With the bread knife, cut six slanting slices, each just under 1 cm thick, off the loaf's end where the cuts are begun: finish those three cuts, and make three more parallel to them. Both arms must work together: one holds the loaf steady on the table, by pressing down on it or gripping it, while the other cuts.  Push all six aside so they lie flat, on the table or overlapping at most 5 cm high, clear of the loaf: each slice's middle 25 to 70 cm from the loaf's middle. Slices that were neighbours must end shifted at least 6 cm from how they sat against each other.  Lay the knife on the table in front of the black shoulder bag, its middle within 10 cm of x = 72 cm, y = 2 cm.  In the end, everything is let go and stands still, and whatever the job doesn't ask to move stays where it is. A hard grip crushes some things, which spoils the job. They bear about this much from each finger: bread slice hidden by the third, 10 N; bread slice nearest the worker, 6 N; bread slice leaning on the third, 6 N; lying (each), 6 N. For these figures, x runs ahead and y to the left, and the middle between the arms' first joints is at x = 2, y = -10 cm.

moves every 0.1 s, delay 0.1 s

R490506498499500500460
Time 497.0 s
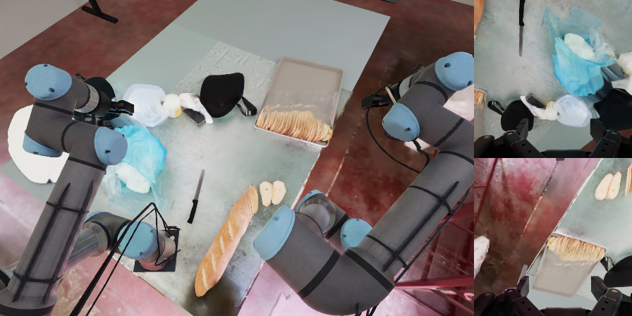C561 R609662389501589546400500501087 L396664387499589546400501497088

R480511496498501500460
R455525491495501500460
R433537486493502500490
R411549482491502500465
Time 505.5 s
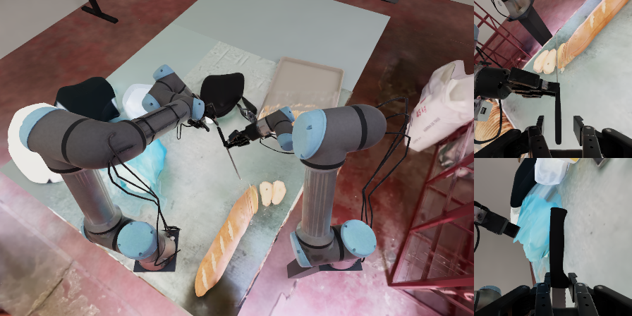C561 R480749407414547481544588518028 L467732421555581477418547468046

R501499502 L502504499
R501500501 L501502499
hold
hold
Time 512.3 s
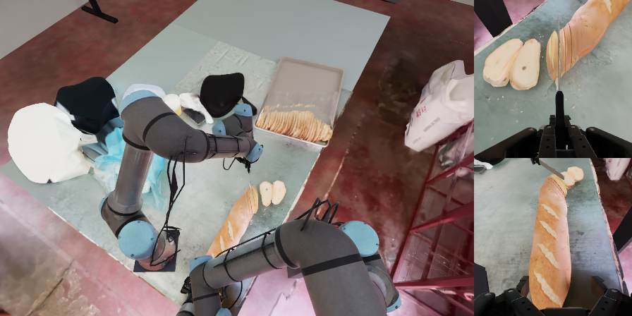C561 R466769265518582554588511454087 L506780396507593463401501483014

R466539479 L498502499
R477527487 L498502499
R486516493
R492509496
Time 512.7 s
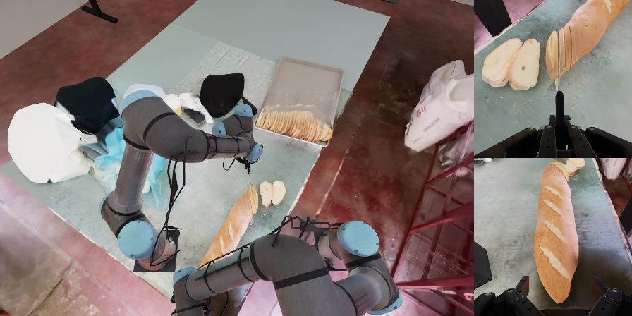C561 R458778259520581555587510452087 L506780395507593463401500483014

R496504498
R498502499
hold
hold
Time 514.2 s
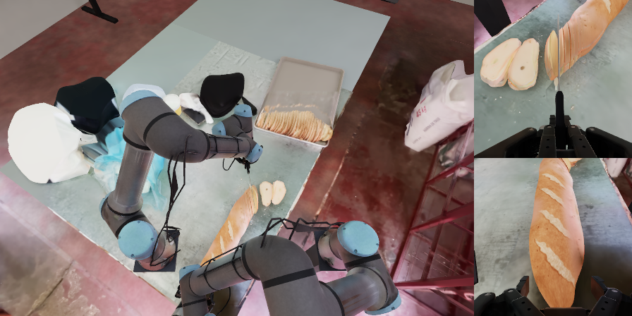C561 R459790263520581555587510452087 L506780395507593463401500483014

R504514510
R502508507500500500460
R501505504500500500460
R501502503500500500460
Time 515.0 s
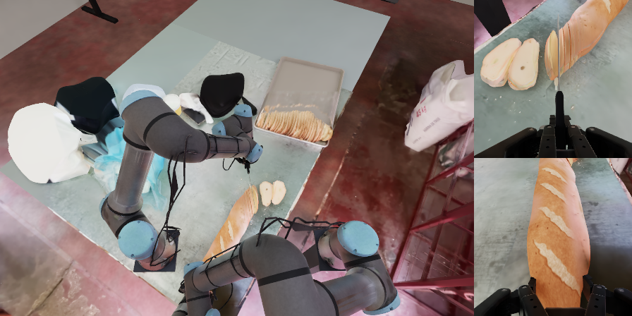C561 R460794266519581555587511453064 L506780395507593463401500483014

R503501501500500500460
R503501501500500499460
R503501501
R503501501
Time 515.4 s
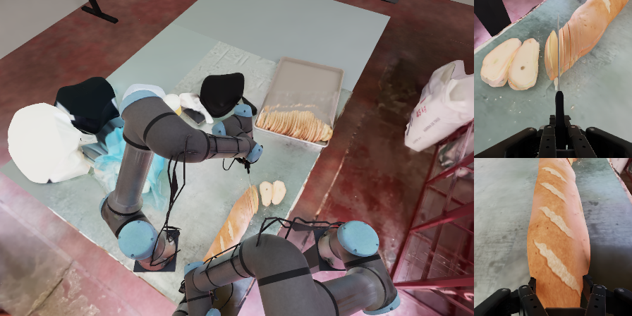C561 R460794266519581555587511453064 L506780395507593463401500483014

R503501501
R503501501
R502501501
R502501501
R502501501
R502501501
R502501501
R502501501
R502501501
R502501501
R502501501
R502501501
R502501501
R502501501
R502501501
R502501501
R502501501
R502501501
R502501501
R502501501
R502501501
R502501501
R502501501
R502501501500500500514
R502501501 L500501501
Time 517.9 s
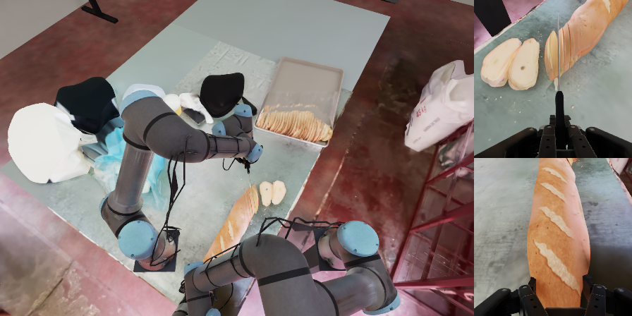C561 R460794266519581555587511453064 L506780395507593463401500483013

R502501501 L499502502498500500490
R502501501 L498503504
R502501501 L497506508498499500490
R501500501500500500490 L495508511
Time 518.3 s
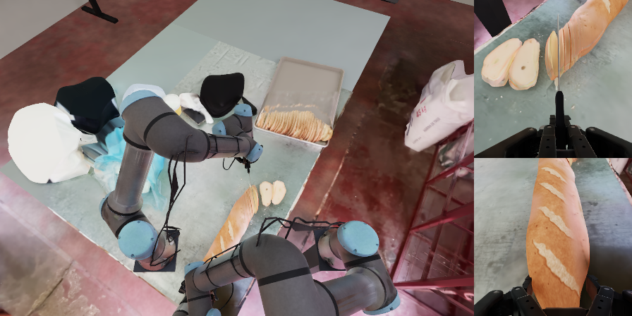C561 R460794266520581555587511453077 L506780396507592462401500483013

R501500501500500500488 L495509514
R500500500500500500488 L495510517
R500499500500500500488 L496511512500499501490
R500499500500500500492 L497512507501500501490
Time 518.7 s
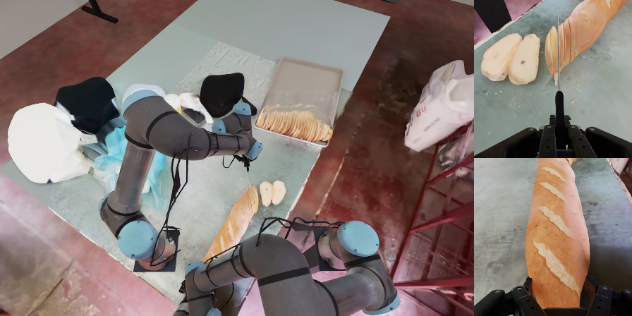C561 R460794266519581555587511453070 L505782399507592462402500482013

L500513495
L502513485503500501490
L503515484
L502515485
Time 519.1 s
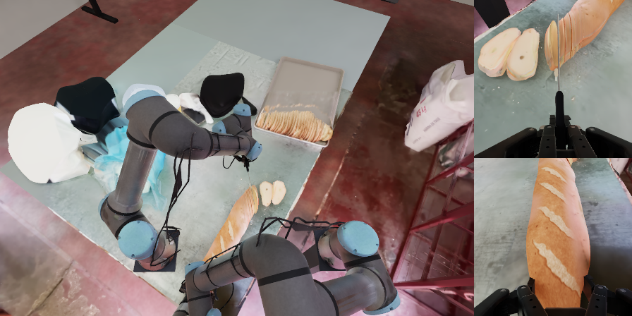C561 R460794266519581555587511453067 L505785399507593463402500482013

L500515498
L498515510
L497517513
L497517513
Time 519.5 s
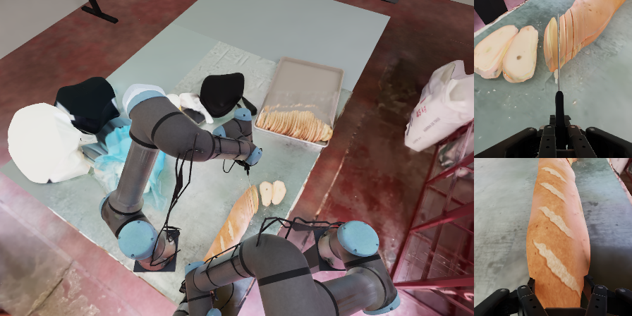C561 R460794266519581555587511453066 L505788397506593464402500482013

L499516502
L501515491
L502514487
L502513485
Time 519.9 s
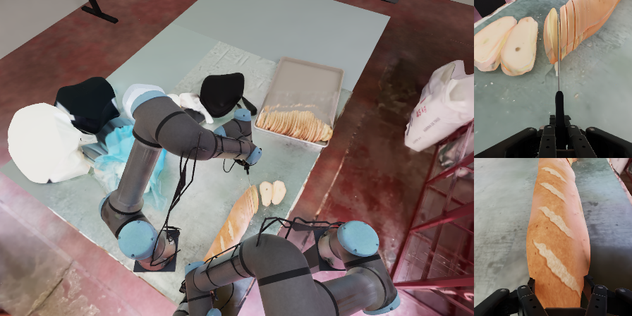C561 R460794266519581555587511453066 L505792399506593464402500482013

L500511495
L498509505
L499507509
L500505511
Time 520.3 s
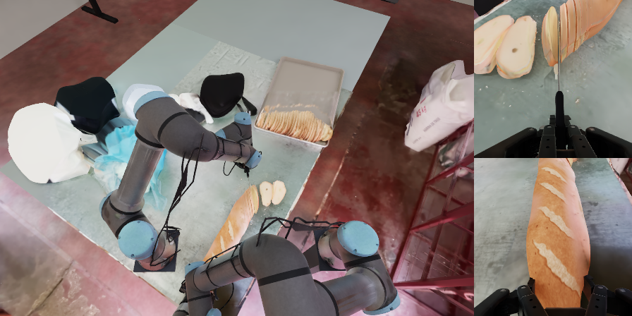C561 R460794266519581555587511453066 L505794397506593464402500482013

L504503503
L508502495
L510497489
L512493486
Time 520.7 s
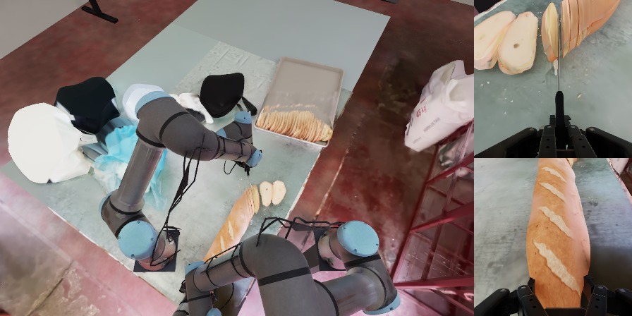C561 R460794266519581555587511453066 L506795398506593464402500482013

L511487488
L510480492
L511480495
L512482495
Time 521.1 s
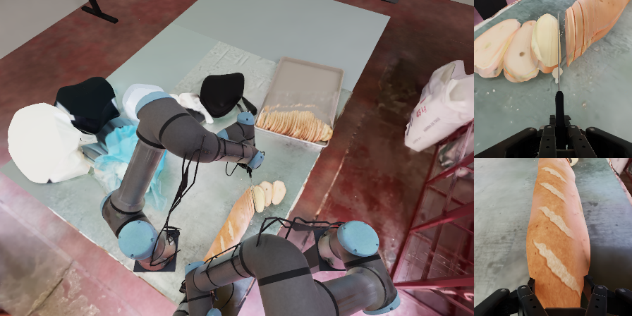C561 R460794266519581555587511453066 L509792395506593464402500482013

L515486496
L518489496
L517488493
L516486491
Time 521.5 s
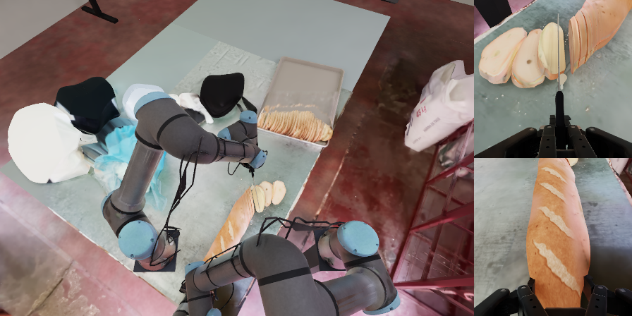C561 R460794266519581555587511453066 L512789394506593464402500482013

L512480488
L508476486
L505477487
L502480487
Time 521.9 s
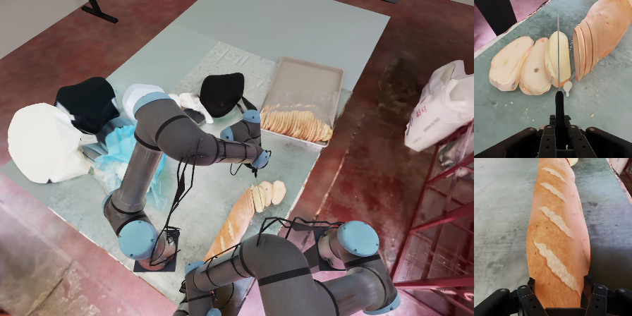C561 R460794266519581555587511453066 L515785392506593464402500482013

L501486491
L500491494
L500495496
L500498498
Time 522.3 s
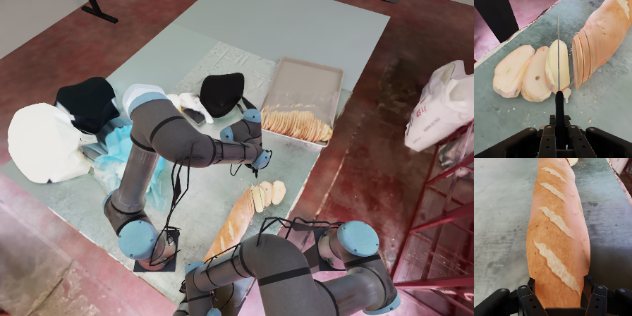C561 R460794266519581555587511453066 L515781390506593464402500482013

L500499498
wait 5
L510498498502507499490
L519495495503513497490
L542489488506529494490
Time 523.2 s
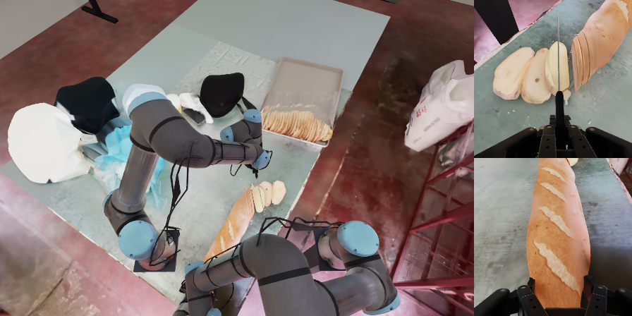C561 R460794266519581555587511453066 L516780389506593464401500483013

L561483483508543491490
L578478477510555489490
L589476474511562487490
L592477469512566487490
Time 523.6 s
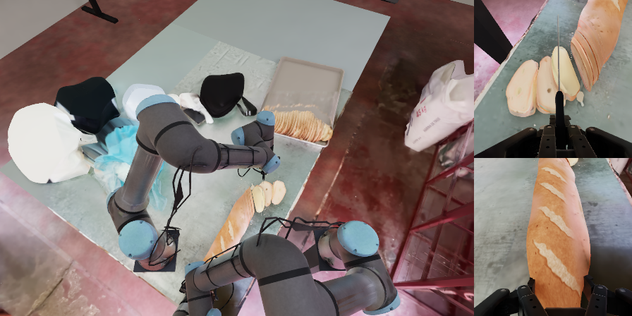C561 R460794266519581555587511453066 L528777385502595469401507515013

L592478465512567486490
L582487452511564487490
L572495441510560488490
L560504429508556489490
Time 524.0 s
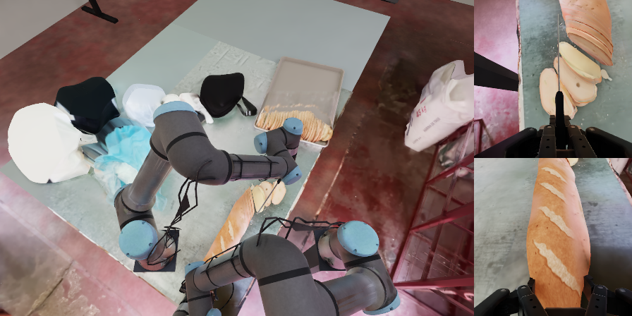C561 R460794266519581555587511453066 L549771375498597478425513565013

L552510422507553489490
L541516428506545491490
L532520436505538492490
L518515458505526491490
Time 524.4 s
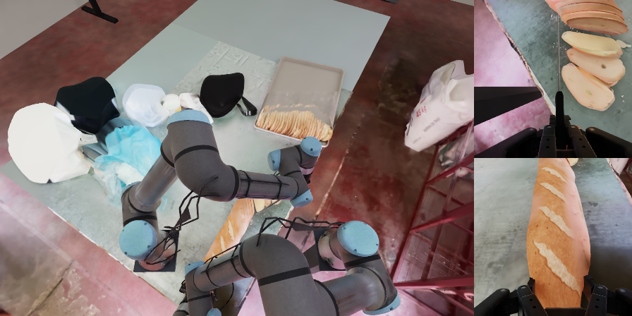C561 R460794266519581555587511453066 L561772360499599484457514589013

L507510477505516490490
L496497496505509487490
L488484508506504484490
L483475515506502481490
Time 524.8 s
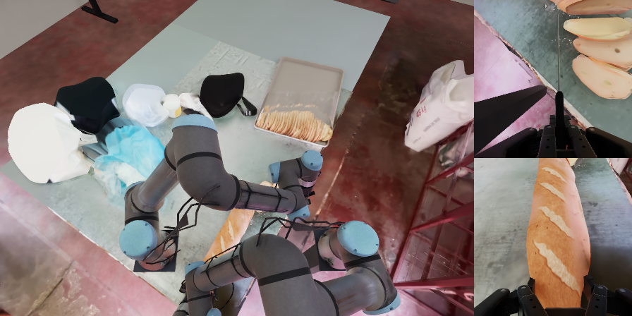C561 R460794266519581555587511453066 L565776350503599487478513597013

L478470520506501480490
L477470525506500481490
L477472528506500482490
L480479533504500487490
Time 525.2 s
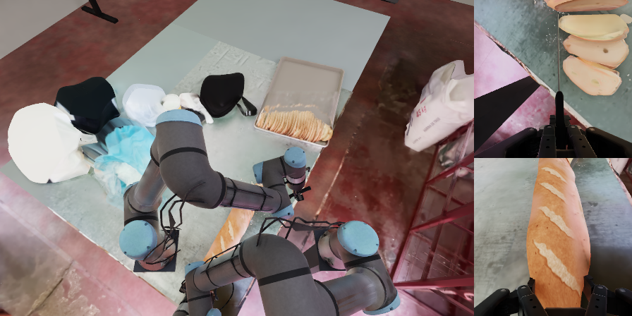C561 R460794266519581555587511453066 L560769354520598492482512598013

L483485538503500491490
L486490543502500494490
L488494546501500497490
L489497548
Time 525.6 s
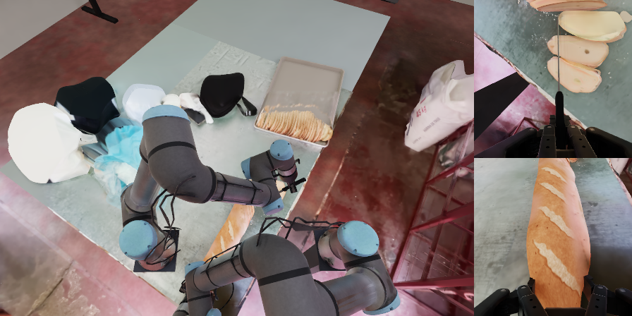C561 R460794266519581555587511453066 L556765362529596494483511598013

L490498549
L490502549
L491503549
L493506548499500503490
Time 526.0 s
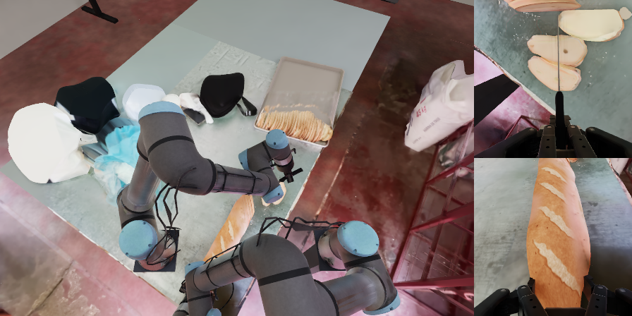C561 R460794266519581555587511453066 L554764374530595494483511598013

L496509547499500505490
L500515544497500509490
L504520542496500513490
L508527537495500517490
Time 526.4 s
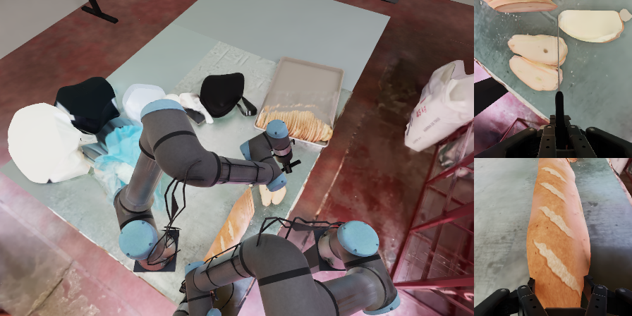C561 R460794266519581555587511453066 L553766385526596493483512598013

L510532533494500519490
L511536527494500522490
L512539524493500523490
L511541521493500524490
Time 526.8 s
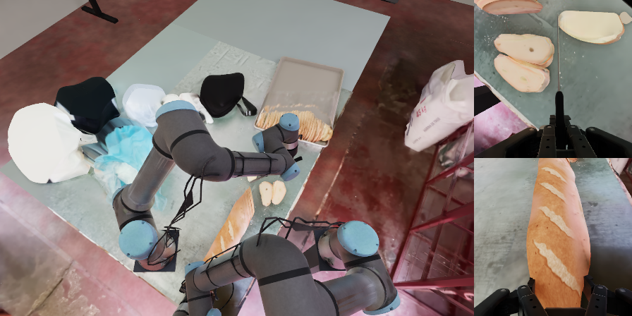C561 R460794266519581555587511453066 L556773392511599489481513597013

L511542519493500524490
L509536515494500521490
L508530512495500517490
L505521508497500512490
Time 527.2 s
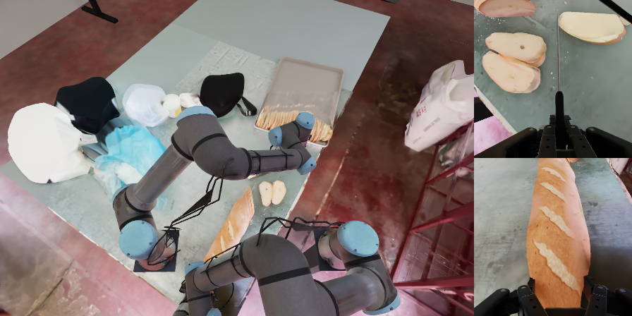C561 R460794266519581555587511453066 L559783397492598484478514597013

L503514505498500507490
L502508503499500504490
L501505502
L501503501
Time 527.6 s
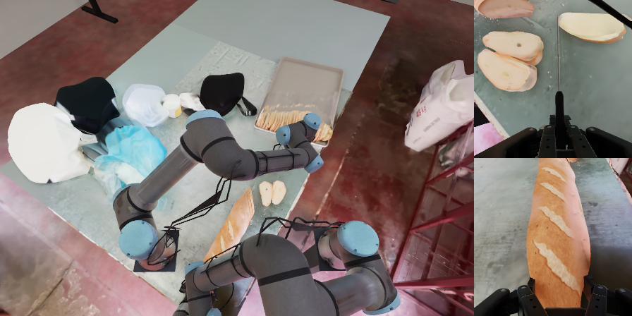C561 R460794266519581555587511453066 L560786398484597482477514596013

L500502501
hold
hold
hold
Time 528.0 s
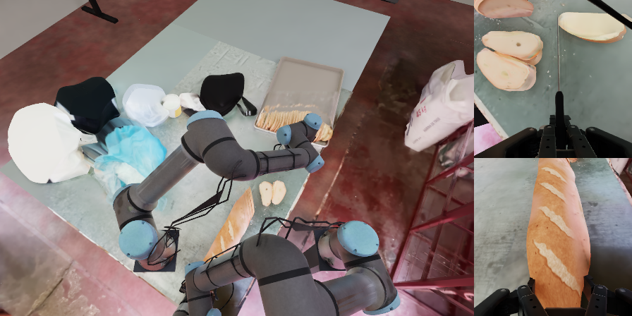C561 R460794266519581555587511453066 L560787399483597482477514596013

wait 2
L498495506500496501490
L496491512499493501490
L487486531499481503490
L477483547499470505490
L464487566499456507490
L453492580500445508490
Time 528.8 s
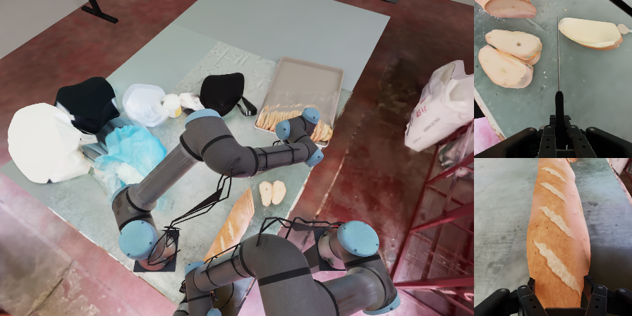C561 R460794266519581555587511453066 L558784405484597480464513592013

L444498589501437508490
L438502593501432508490
L432507584500429508490
L427512573498428508490
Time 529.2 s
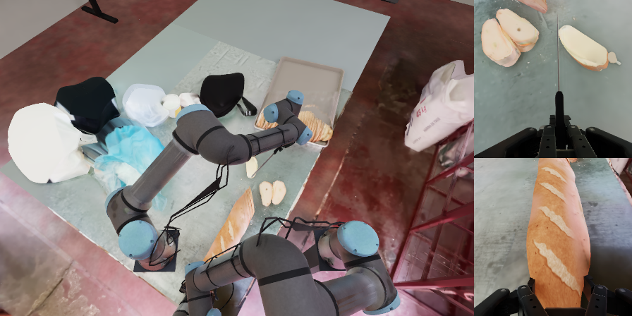C561 R460794266519581555587511453066 L547783425489596474424509564013

L422518555496428508490
L418523541495429507490
L426527527495439506490
L436527518495448505490
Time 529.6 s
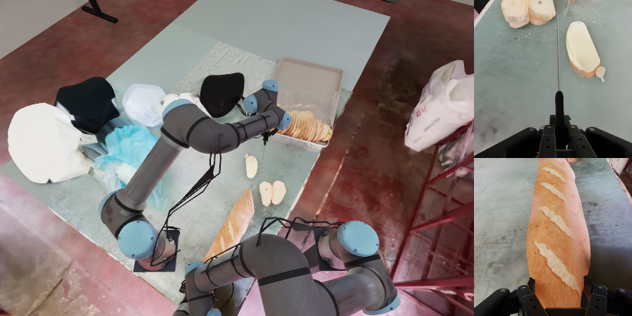C561 R460794266519581555587511453066 L529788441500595468401504510013

L456522511497464503490
L471519507498478502490
L473513502499490501490
L470507499500498500490
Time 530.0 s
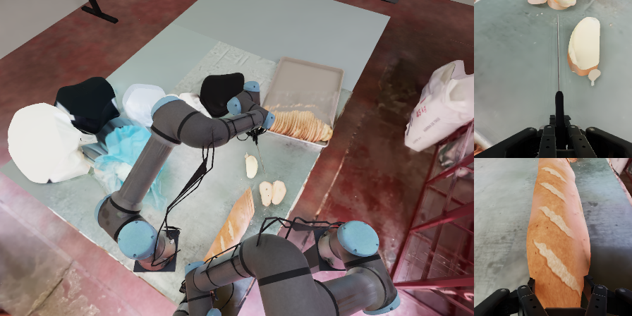C561 R460794266519581555587511453066 L517794444508594467403500476013

L456504495500504500490
L443500493500508499490
L432499491500508499490
L426498489500508500490
